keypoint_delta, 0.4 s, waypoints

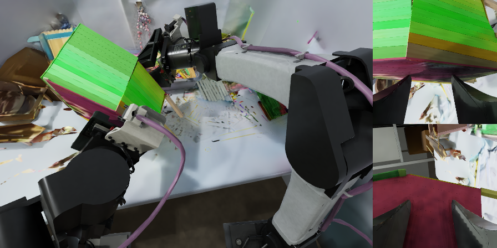R -112 373 330, -95 31 10, 31 95 1, 54. L -135 346 164, -1 30 95, 77 61 -18, 54. Camera 557, 3 89 45, 100 -3 0

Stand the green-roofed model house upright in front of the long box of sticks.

R492517477509422470465438477 L484513506475490510517452504
